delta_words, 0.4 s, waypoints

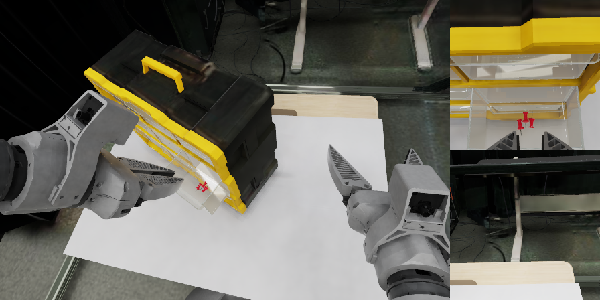R 173 448 229, 15 43 89, 98 2 -17, 119. L -173 387 183, 26 91 33, 76 2 -64, 17. Base. Camera 640, -17 85 51, 98 20 0

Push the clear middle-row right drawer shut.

R right 0 L left 30 down 20 near 25 tipaway 8 tipright 7 close 4 B500500500
